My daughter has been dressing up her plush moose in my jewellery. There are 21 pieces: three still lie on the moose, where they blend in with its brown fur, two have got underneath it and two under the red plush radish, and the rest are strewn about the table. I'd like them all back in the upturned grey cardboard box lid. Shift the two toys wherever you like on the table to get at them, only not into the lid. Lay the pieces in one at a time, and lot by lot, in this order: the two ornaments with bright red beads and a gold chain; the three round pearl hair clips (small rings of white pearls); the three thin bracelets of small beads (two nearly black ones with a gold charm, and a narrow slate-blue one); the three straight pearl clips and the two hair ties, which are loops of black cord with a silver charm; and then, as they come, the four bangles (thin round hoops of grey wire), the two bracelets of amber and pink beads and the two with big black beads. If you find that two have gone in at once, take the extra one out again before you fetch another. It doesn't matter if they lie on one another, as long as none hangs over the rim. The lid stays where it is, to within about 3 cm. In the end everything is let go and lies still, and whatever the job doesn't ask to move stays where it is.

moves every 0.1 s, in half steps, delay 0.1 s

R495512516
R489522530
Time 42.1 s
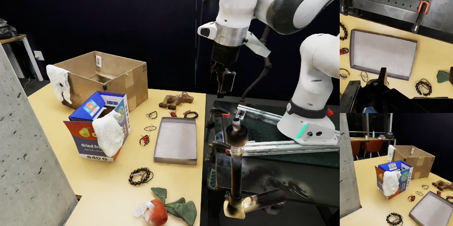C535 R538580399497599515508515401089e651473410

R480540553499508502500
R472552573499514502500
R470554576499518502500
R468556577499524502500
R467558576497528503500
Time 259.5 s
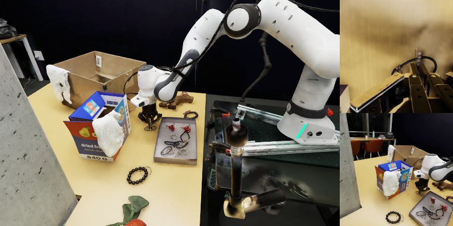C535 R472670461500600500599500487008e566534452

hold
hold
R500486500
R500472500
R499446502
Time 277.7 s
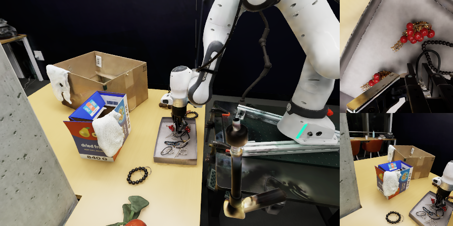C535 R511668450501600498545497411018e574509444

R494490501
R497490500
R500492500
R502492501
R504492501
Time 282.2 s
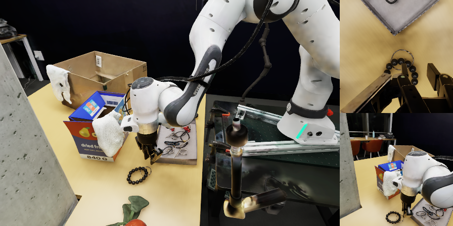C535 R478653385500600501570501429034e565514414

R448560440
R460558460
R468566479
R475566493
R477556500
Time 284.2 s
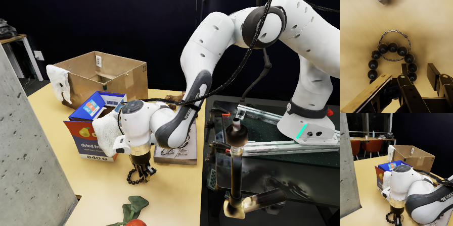C535 R473667376502600501570499429034e559530409

R482524501
R484522497
R488518498
R493510497
R496502499
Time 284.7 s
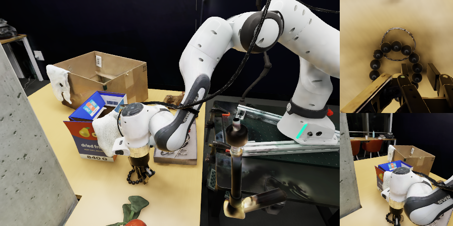C535 R471671376501600500570500428034e558533409

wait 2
R504498501
R504498501
R504498501
R504498501
R504498501
R504498501
R504498501
R504498501
R504498501
R504498501
R504498501
R504498501
R504498501
R502496501
R502496501
R502496501
R502496501500498500466
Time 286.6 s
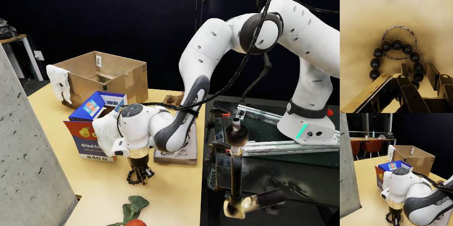C535 R470671376500600500570500428034e558534408

R502496501500498500466
R502496501500498500470
R502498501500498500479
R502500501500498500486
R499500502500500500486
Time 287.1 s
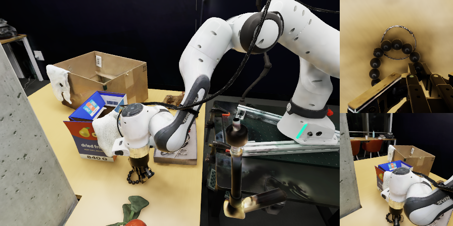C535 R470671376500600500570500429014e558533408

R499500502500500500486
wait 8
R498482499
R498464499
R503428503500502500490
R512398507498504499490
R539410529500508497490
R564434549498512496490
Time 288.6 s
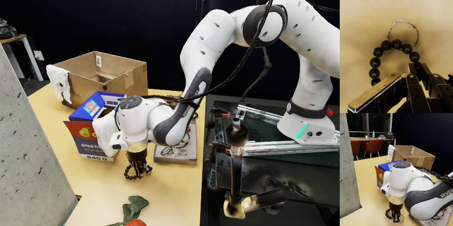C535 R468662377498600501570502429014e560528409

R582462561498514493490
R591484566497516495490
R588494563496516499490
R586496562494516501490
R564494539497514500490
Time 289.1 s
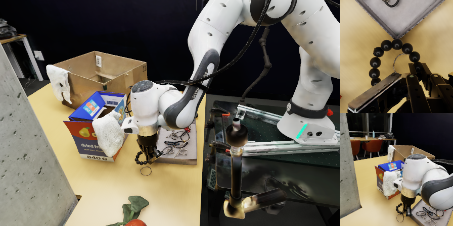C535 R480656389501600502567501426014e565515415

R561490542497514500490
R560488543496514502490
R565490553497516503490
R551490539497514503490
R553490543497514503490
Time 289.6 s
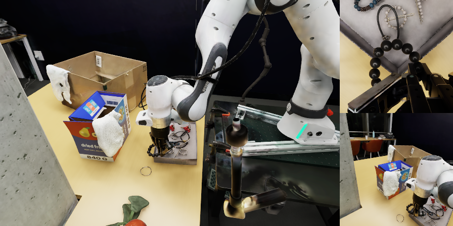C535 R491657400501600501563500422014e569508420

R554490544497514503490
R559490551497514503490
R545490539499512502490
R537506530499510502490
R525518520497508503490
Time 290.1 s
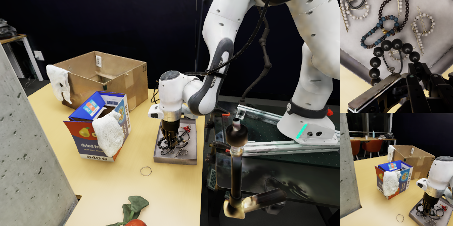C535 R501657410501600501558500419014e572503424

R519528515497508503490
R511522509497506503490
R502526501497504503490
R491530495
R488534493
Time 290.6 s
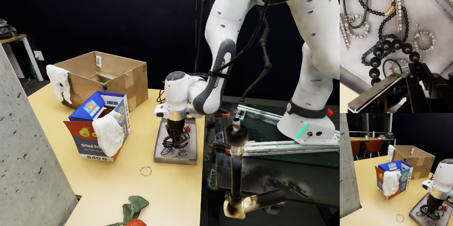C535 R506659414502600501557500418014e573502425

R486534492
R483534492
R481532492
R478530492
R477530494
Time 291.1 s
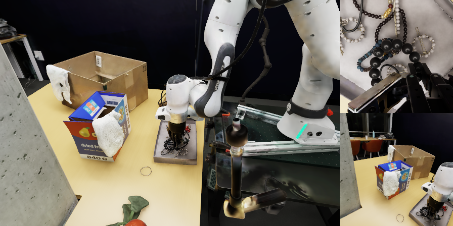C535 R507663413502600500557499418014e572504425

R475528493
R475524493500504503515
R473520491500504503515
R473518491500504503515
R476516491500502503507
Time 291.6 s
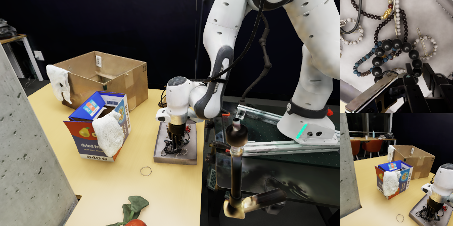C535 R507665414502600500557499418025e570506425

R476516491
R481514492
R487512494
R493508497
R497502500
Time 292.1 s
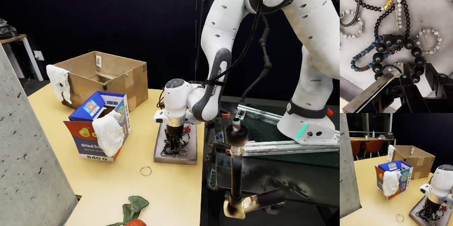C535 R505667412501600500556499417029e569508425

hold
R502496501
R502496501
R503496500
R503496500
R503496500
R503496500
R503496500
R503496500
R503496500
R503496500
R503496500
R503496500
R503496500
R504496501
R504498501
R504498501
hold
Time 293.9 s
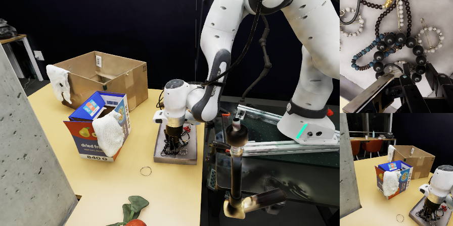C535 R504667413501600500556500417029e569509424

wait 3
R497484497500502500500
R494466495
R479438478500508500500
R469418462500512500500
R454426445500516497500
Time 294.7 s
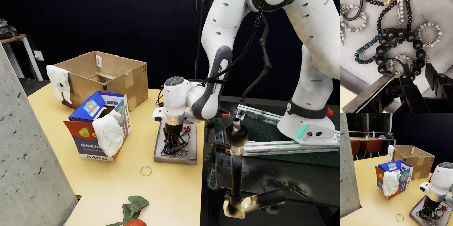C535 R502662411499600500555501417029e570506424

R445440435498518496500
R440462431498518496500
R434486426498518496500
R429502425498518496500
R428512427498516496500
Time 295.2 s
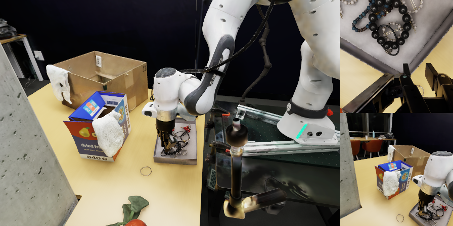C535 R493651401498600501548502412029e573502419

R428520429497516495500
R434526439497514495500
R442526448497512495500
R450526457498510496500
R458524463498510496500
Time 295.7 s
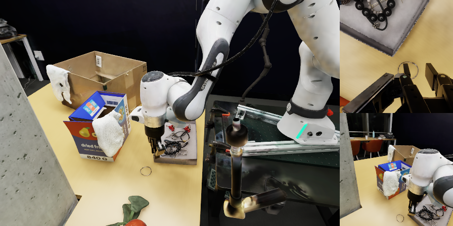C535 R483650391498600501542502409029e569507415

R465524470498508496500
R470522473498506493500
R475522477498506493500
R475520477498506496500
R476520476498504496500
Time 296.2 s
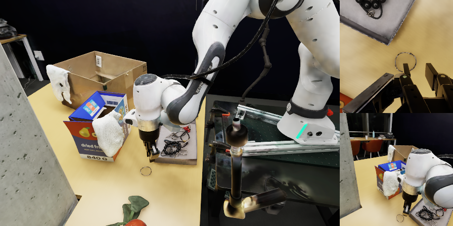C535 R479650387498600501540502409029e567510413

R477520474498504496500
R480520476498504496500
R484520482498504496500
R487520487498504493500
R490520490498504493500
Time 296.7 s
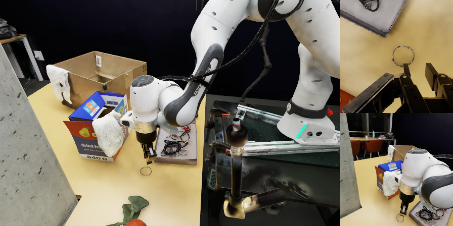C535 R477650385498600501540502408029e566512412

R492520491497504495500
R493520489498504496500
R493518489
R495512493
R494506498
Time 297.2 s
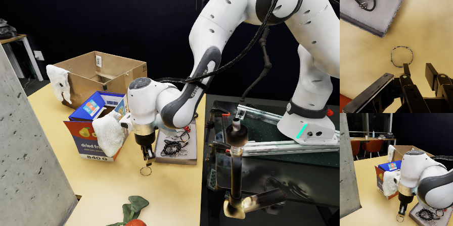C535 R476652384500600500538500408029e565514411

hold
R499496504
R502496504
R503496503
R504496501
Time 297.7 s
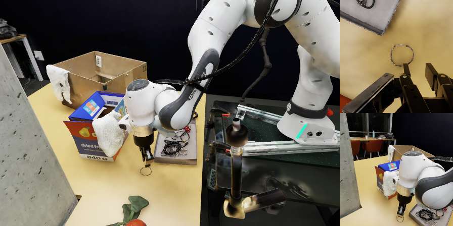C535 R475653383500600500538500408029e564515410

R504496501
R504496501
R504496501
R504496501
R504496501
R504496501
R504496501
R504496501
R504498501
R504498501
R504500501
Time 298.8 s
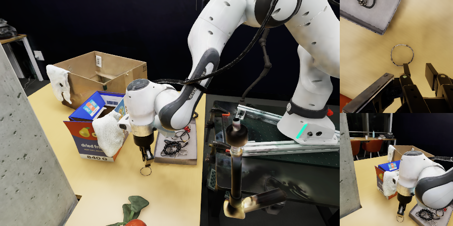C535 R475653383500600500539500408029e565515410

hold
hold
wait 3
R493520497
R491540492
R489560491500502500500
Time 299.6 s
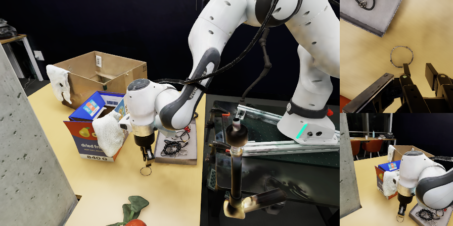C535 R476653384500600500539500408029e565515410

R486576489
R480568489
R474566487
R472558487
R470546489499502504500
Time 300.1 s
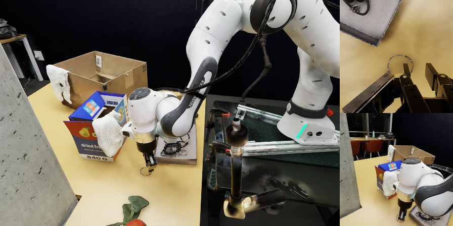C535 R478661383503600500539499408029e562520410

R472542490499502504500
R473540491501502506500
R473536491501502506500
R476536491501502506500
R476534491
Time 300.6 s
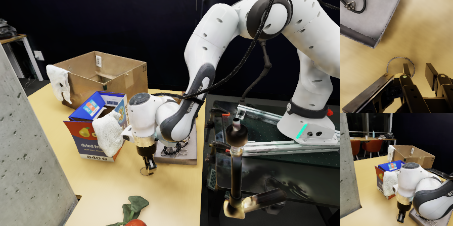C535 R478666383503600500538499408029e561523409

R476534491
R478532492
R481530492
R481528492
R481526492
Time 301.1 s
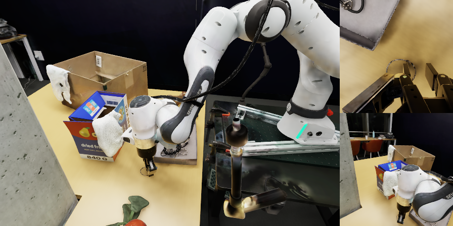C535 R478668383503600500538499408029e560525409

R481524492
R481522492
R481522492
R481520492
R481520492
R482520493
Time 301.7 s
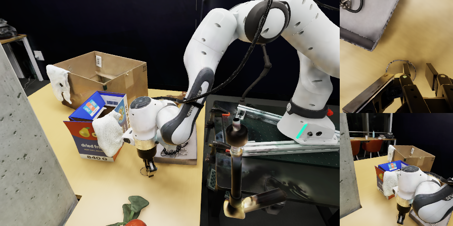C535 R477669383502600500538499408029e560526409

R487514494
R490508497
R494502501
R497502503
R502502504
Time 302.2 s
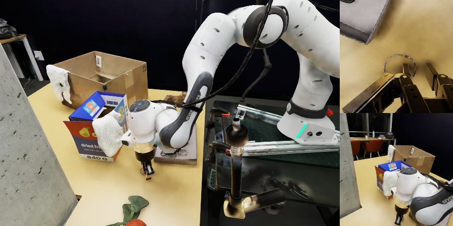C535 R475671382500600500537500407029e559528408

R503502505
R505502504
R505502504
R505502504500500500471
R505502504500500500471
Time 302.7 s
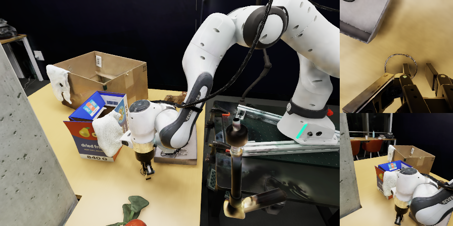C535 R475671382500600500538500407028e559529408

R505502504498500499474
R506502505498500499484
R506502505498500499493
R505502504
R505502504
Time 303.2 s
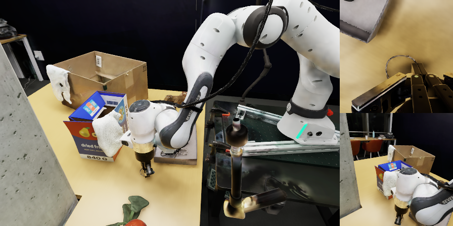C535 R475671382500600500538500407004e559529408

R505502504
R505502504
R505502504
R505502504
R505502504
R505502504
R505502504
R505502504
R505502504
R505502504
R505502504
R505502504
R505502504
R505482504
R505464504
R516426513
R529390518498496499497
R555390531500492497497
R581406543500490497497
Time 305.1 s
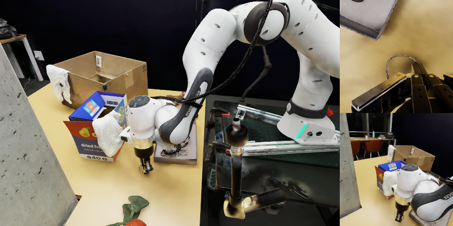C535 R474666384499600500537501407004e561525409

R603428554501488496497
R590450542498488496497
R591462540498488499497
R590468542497488500497
R594470545497486500497
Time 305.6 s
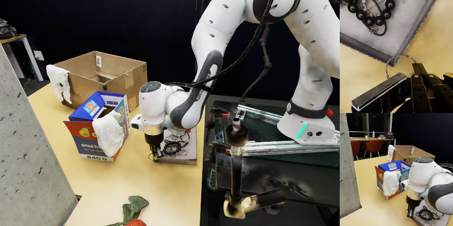C535 R485659393500600501540501408004e566513414

R578468537497488500497
R578466540497488500497
R581464543499488502497
R589464549499486502497
R574466539499488502497
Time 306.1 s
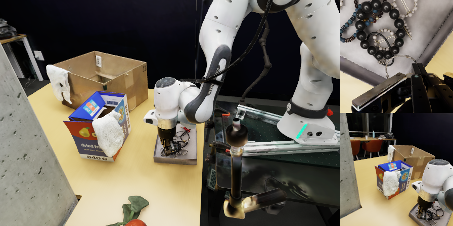C535 R498659402501600500544500410004e570506419

R576466543499488502497
R579466546499488502497
R587468552499488502497
R571468542500490503497
R565482540500490503497
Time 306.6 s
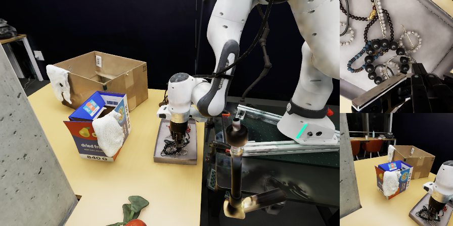C535 R510659410501600500548499412004e574501423

R556492532500492503497
R551500529500492503497
R538496523500492503497
R526500516500494503497
R515504510500494503497
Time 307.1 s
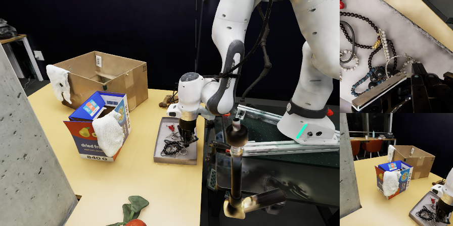C535 R519662416501600500550499413004e575500426

R511508506
R507510503
R506512499
R503510497
R500508497
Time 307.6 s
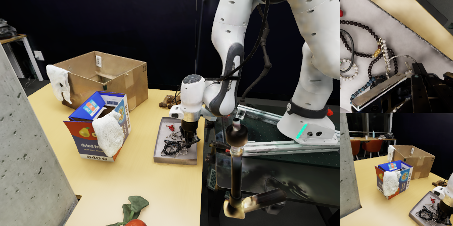C535 R521665418501600500550499414004e574502426

R497508497
R494506498
R491502498500496503515
R491498498500496503515
R488494498500496503514
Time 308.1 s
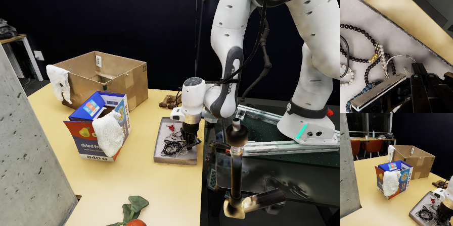C535 R522667418501600499550499414009e572503426

R490492500500496503505
R490492500
R490492500
R493492499
R496494499
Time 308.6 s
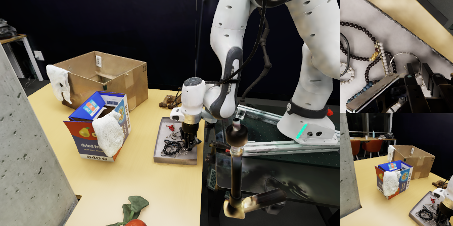C535 R521667418500600499551499414019e572504426

R498494499
R500494500
R500496500
R502496501
R502496501
R502496501
R502496501
R503496500
R503496500
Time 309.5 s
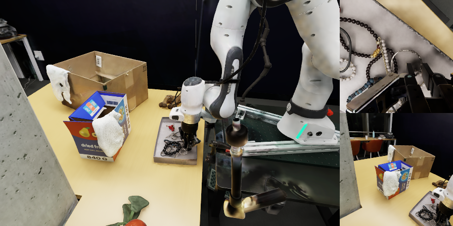C535 R521667418500600500552500415019e572503426

R504498498
R504498498
R506500499
R506500499
R506500499
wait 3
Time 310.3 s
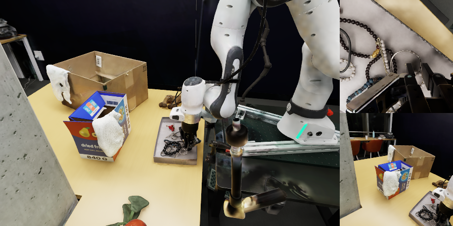C535 R521667418500600500552500415019e573503426

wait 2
R500480510
R501462521
R506440556501496498500
R511424588501492498500
R514434607500490497506
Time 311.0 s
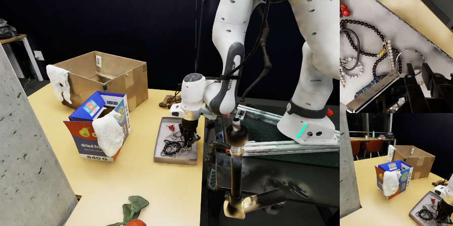C535 R520662421499600500552501415019e575500427

R517450609498490499506
R518468602497490497500
R514484568497492497500
R510492564497490497500
R507498567498490499500
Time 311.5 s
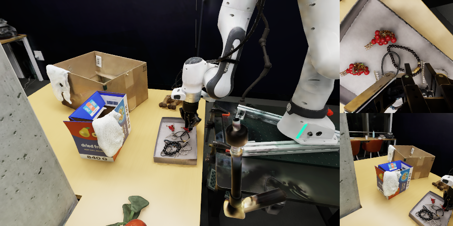C535 R523654441500600501556501417025e584494437

R507498580498490499500
R503498569498492499500
R500500577498490499500
R496500582498490499500
R494500590498488499500
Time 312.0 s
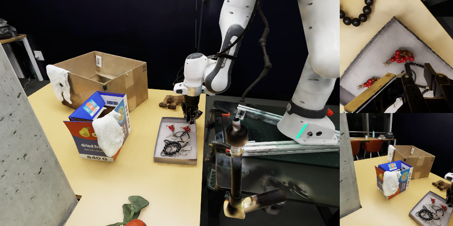C535 R526654454500600501559500420025e587494443

R494502575497492500500
R493506579497492500500
R493510582497490500500
R491512591497488500500
R489514574497490500500
